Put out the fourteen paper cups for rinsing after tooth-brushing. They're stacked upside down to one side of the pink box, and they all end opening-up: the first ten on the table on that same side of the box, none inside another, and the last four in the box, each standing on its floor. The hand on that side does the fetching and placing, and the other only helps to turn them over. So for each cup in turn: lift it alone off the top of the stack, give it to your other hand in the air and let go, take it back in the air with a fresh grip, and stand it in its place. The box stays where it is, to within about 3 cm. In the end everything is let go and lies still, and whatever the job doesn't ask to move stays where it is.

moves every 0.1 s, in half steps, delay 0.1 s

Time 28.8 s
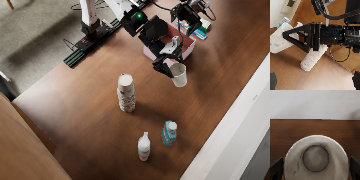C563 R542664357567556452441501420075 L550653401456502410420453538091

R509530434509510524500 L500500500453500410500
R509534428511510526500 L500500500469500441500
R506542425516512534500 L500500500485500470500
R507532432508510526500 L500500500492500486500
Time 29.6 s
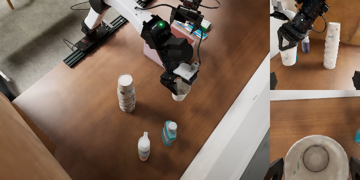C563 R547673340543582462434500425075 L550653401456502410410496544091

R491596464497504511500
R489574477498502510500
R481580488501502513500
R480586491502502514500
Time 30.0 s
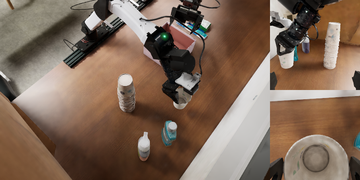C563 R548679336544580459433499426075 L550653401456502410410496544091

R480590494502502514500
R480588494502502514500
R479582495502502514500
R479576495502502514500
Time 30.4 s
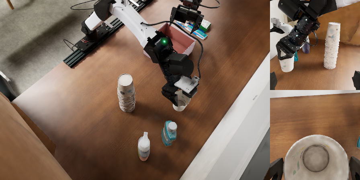C563 R548684336544580459433499426075 L550653401456501410410496544091

R479572495502502514500
R479572495502502514500
R479572495502502514500
R479570495502502514500
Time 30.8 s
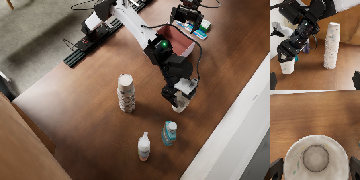C563 R548687336543580460433499426075 L550653401456501410410496544091

R479564495501502513500
R479558495501502513500
R479554495502502514500
R479552495501502513500
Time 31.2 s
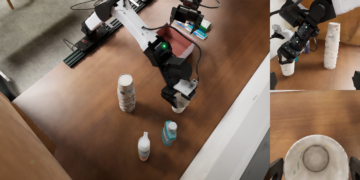C563 R548689336543581460433499426075 L550653401456501410410496544091

R479552495503502511500
R482544495503502511500
R487528495501502507500
R493510498
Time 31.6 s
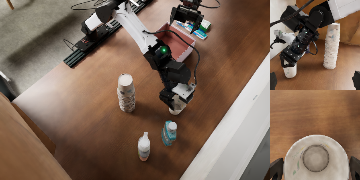C563 R546694335539583460433496426075 L550653401456501410410496544091

hold
hold
hold
hold
R499498501500500500514
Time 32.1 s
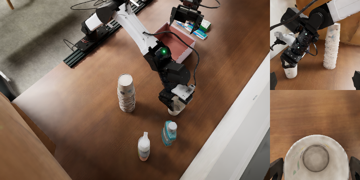C563 R546695335539583460433496426075 L550653401456501410410496544091

R499498501500500500511
R503460497494500494506
R509420495489500488500
R510388493485500484500
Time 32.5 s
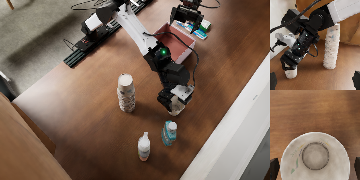C563 R545696336538584460433495426086 L550653401456501410410496544091

R510358493481500480500
R494340500484500480500
R477338505486502483500
R450342511488504484500
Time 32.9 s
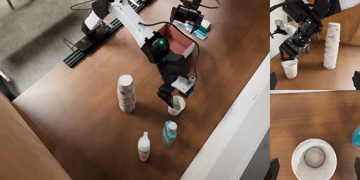C563 R544680336542579455432495427086 L550653401456501410410496544091

R430346517486506483500
R413354525485506484500
R410364527486506485500
R406380532489504486500
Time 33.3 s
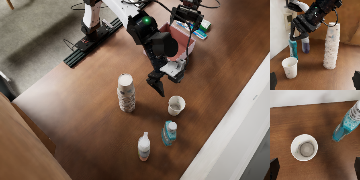C563 R532661338544574449428494431086 L550653401456501410410496544091

R400392534489504486500
R406418534489504486500
R418436533490502487500
R428452532490500487500
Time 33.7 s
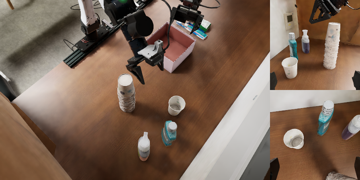C563 R512647343544568441423494436086 L550653401456501410410496544091

R456464523493498490500
R454472524492498488500
R447480528492498488500
R433486531492500488500
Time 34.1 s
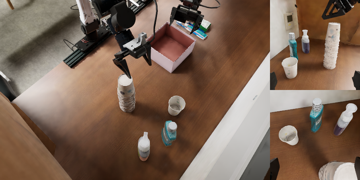C563 R503645346544566439422494438086 L550653401456501410410496544091

R451476524492498488500
R463478522492496488500
R471484519492494488500
R471488519493494490500
